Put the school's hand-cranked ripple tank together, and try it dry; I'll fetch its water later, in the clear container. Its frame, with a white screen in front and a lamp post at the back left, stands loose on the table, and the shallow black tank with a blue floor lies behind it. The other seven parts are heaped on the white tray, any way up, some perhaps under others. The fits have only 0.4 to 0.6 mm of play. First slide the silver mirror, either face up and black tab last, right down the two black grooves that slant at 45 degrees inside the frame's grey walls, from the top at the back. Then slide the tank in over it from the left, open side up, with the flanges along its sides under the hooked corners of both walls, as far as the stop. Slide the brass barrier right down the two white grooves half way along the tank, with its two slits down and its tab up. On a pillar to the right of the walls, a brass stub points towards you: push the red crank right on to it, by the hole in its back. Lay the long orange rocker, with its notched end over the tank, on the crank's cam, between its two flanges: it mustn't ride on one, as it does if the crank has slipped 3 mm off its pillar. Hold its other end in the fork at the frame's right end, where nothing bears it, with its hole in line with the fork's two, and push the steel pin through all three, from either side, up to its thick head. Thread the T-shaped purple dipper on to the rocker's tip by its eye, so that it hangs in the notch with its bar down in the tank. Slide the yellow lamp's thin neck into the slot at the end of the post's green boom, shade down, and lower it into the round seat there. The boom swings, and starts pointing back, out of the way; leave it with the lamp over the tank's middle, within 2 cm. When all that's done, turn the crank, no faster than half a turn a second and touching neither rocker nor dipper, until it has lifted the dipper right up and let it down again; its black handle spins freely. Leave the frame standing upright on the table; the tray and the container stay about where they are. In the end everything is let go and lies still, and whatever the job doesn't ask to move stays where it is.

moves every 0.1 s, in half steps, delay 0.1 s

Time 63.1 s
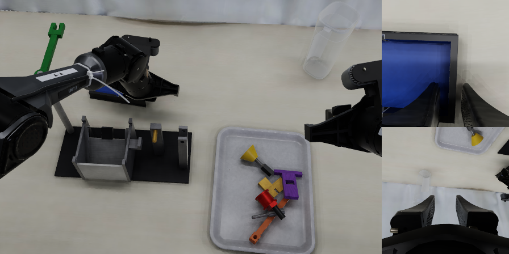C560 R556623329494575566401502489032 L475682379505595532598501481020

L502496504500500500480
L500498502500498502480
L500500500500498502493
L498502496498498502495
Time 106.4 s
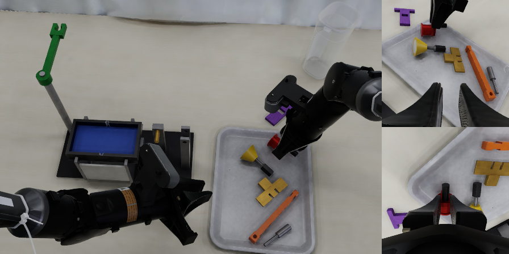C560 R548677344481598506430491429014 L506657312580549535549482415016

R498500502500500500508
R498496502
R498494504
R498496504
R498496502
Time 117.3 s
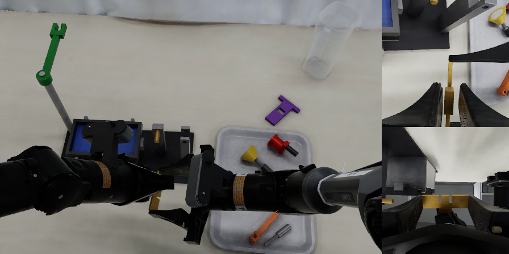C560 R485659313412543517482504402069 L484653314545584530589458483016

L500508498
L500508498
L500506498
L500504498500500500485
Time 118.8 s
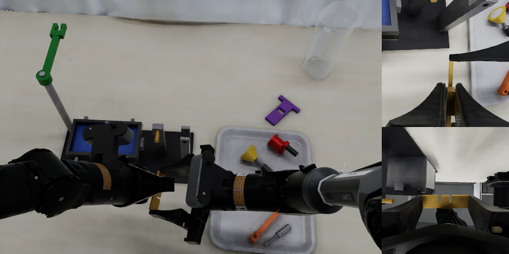C560 R485659313412544517483504402069 L484654314546584530589458483008

R498500500500500500511
R498500500500500500508
L502496504
L502494504
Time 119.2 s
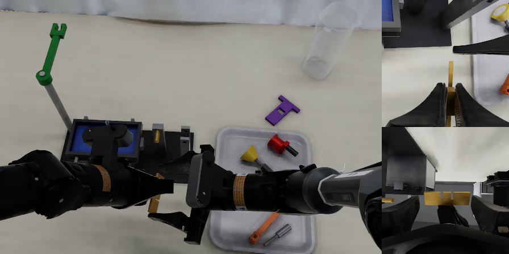C560 R485659313411543517483504402080 L483655313545584529589458483008

L502494504
L502494504
L502496504
L502496504
L502496504
L502496502
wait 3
R514494499
R528488498 L500500502
R547480490
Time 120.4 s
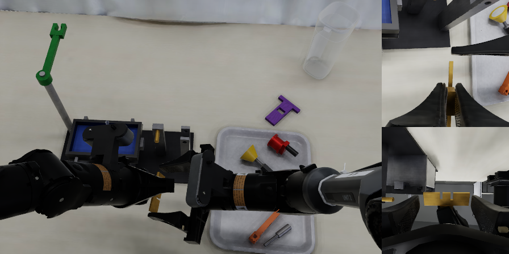C560 R485658313411543518482505402080 L484655313546584530589458483008

R565478481
R555478490500512496500 L485482513499500508493
R540476501502524494500 L472462528499498514493
R545476513499548492500 L448444548500494526493
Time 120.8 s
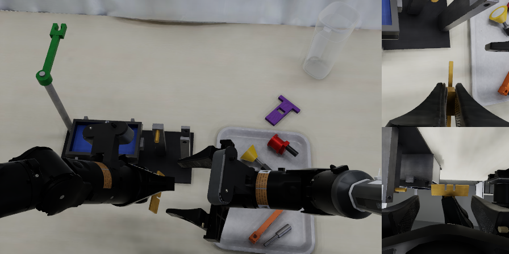C560 R493653313413543522479507403080 L483654314544585529590459483008

R560478521495566488500 L427432564503490534493
R583480538493574488500 L414458581501488542493
R600480554493574487500 L411488593498488548493
R612478574497570484500 L407514597494488551493
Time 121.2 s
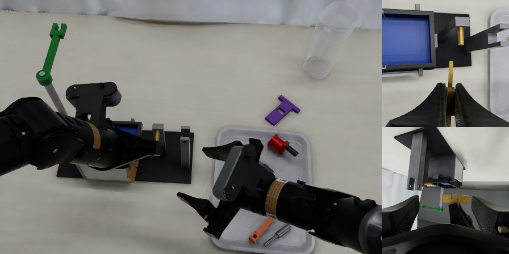C560 R503647318427547550448509415080 L474644326527591531596476487008

R617474583499564482500 L405530596490488551493
R625466583499562482500 L429530566491492537493
R629454580497562484500 L455528536494496523493
R635450558491562487500 L479520512497500510493
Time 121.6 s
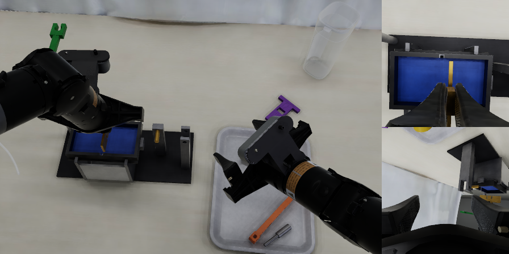C560 R521642331455553571422515439080 L461648340503596529600498495008

R640448541485562489500 L490514503
R639446511476562498500 L494510500
R637442487468560504500 L496508498
R603446462465546511500 L496506498
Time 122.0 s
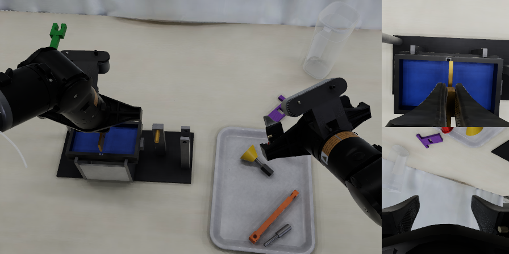C560 R544633338484561578406515470080 L460650341501596528600501495008

R574452446467534517500 L496506500
R542466449473522514500 L496506500
R525474456479512512500 L496506498
R512486473488506507500 L496506498
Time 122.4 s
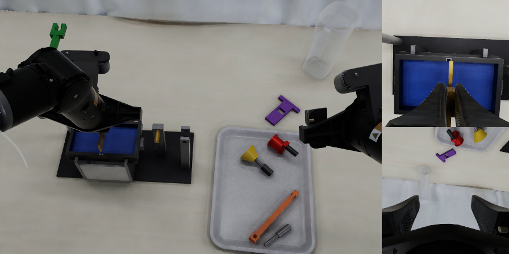C560 R555625331493572569401503488080 L460650341501596528600501495008

R509494487 L498504500
R506498496
R506498500
R506498500
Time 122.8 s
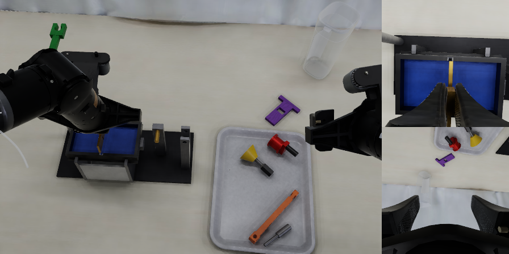C560 R556624328493574566401500489080 L460650341500596527600502494008

R506498500
R504498500
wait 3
L500506500
L502510500
L500510498
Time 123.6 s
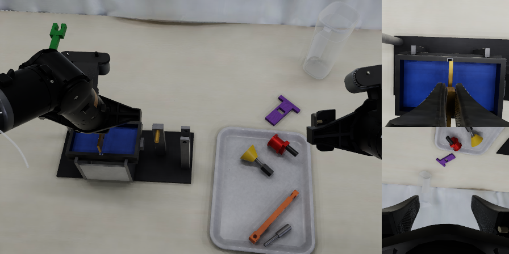C560 R557624328493574566401500489080 L460651341500596528600502494008

L500506498
hold
hold
hold
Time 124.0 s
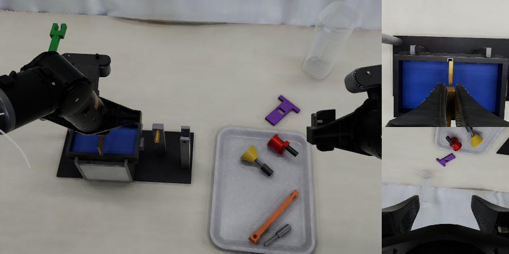C560 R557624328493574566401500489080 L460652341500596528600502494008

L502502498
hold
L500506498
L500508500
L500510500
L500508500
L500506502504500500493
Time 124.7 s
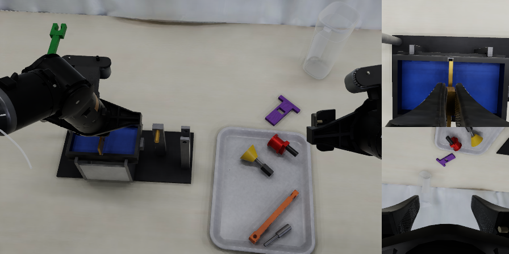C560 R557624328493574566401500489080 L460653341500596527600502493008

L502504506508500499493
L502504506512498499493
L502506500514498499493
L504506500510500499493
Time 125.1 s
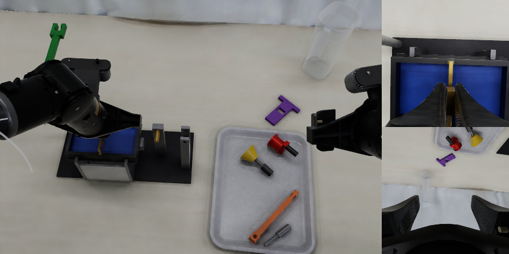C560 R557624328493574566401500489080 L459654341500595530600502494008

L504502500508500499493
L506500500
L506500500
L506502500
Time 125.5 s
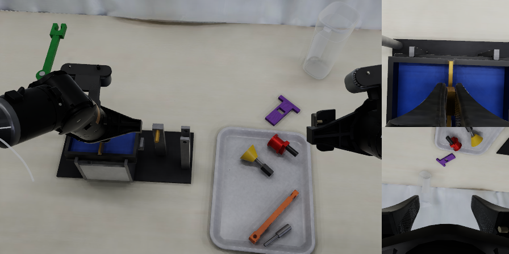C560 R557624328493574566401500489080 L459656341498594534600504494008

L508504499
L508504499
L506504500
L506504500
